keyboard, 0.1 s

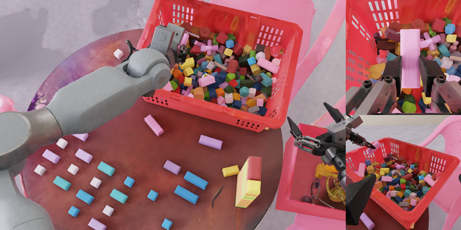R 320 897 377, -37 25 90, 93 1 38, 98. L 22 1021 638, 28 69 67, 92 0 -38, 23. Camera 1223, 0 93 38, 100 0 0

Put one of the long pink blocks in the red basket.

L> d18 f19 w7 i1 e4 l1 x23
